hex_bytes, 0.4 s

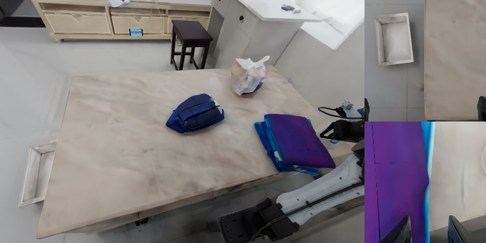R 641 446 308, -1 95 33, 100 4 -8, 34. L -382 255 128, -12 88 46, 96 -1 27, 98. Camera 1011, 10 80 59, 99 -12 0

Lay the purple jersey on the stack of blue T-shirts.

8A3659491658985763A49800800800800800800000
